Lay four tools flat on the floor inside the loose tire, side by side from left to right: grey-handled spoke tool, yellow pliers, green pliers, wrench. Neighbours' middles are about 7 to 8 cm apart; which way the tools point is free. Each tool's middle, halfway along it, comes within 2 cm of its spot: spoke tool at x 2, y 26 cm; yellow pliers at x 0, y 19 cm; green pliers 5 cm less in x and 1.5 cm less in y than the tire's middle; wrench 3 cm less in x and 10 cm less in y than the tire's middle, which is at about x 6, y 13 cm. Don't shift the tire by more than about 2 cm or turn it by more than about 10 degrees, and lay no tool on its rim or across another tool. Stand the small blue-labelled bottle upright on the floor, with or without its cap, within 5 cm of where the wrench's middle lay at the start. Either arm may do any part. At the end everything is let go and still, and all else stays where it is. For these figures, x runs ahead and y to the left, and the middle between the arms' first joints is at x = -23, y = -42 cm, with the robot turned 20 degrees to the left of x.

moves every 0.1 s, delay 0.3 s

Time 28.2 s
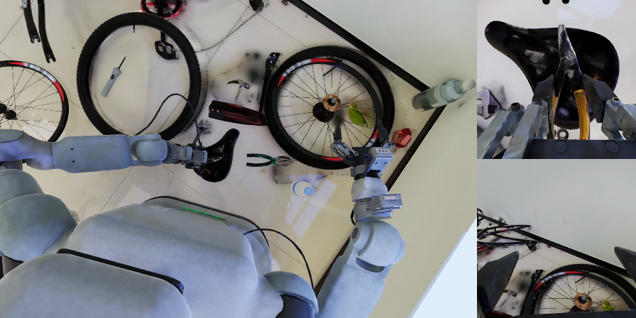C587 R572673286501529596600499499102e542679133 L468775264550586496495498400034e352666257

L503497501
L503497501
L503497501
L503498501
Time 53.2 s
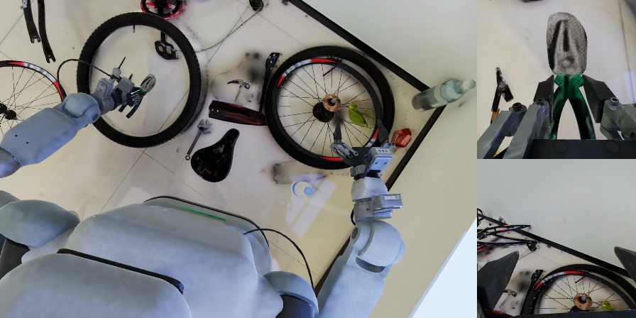C587 R572673286501529596600499499102e542679133 L400782334534583544580499440032e341661240

L493513505500498500490
L493513505500497500490
L493512505
L494513505500498500490
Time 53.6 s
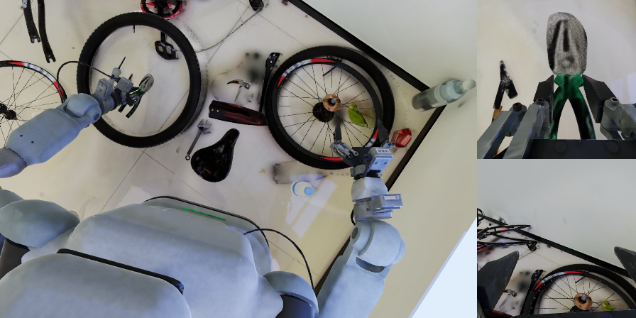C587 R572673286501529596600499499102e542679133 L398787336533583545582499442032e343664240

L495513504
L496514503500498500490
L496515503
L496514504
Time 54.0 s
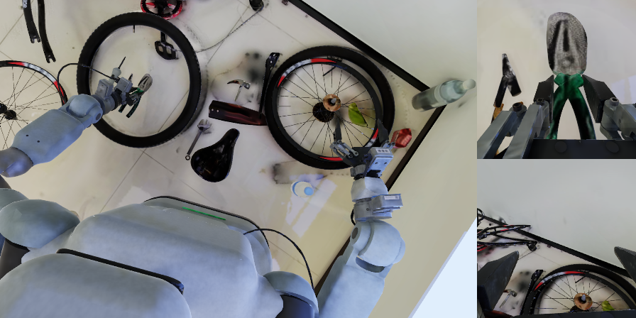C587 R572673286501529596600499499102e542679133 L395792337531583546584499445032e346668241

L496512503
L498511503500499500490
L500509501
L501507501
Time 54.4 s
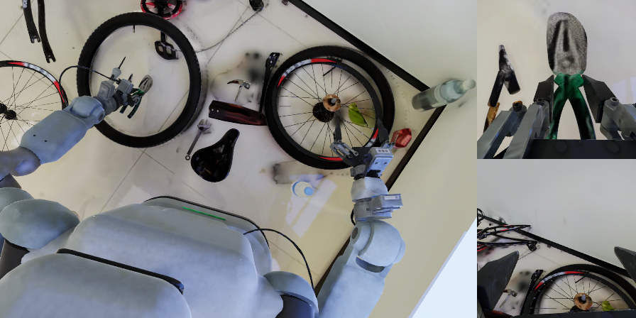C587 R572673286501529596600499499102e542679133 L394797338531583546584499446032e348671241

L501503501500500499515
L500501502500500499515
L501500502500500500514
L500501500500500500505
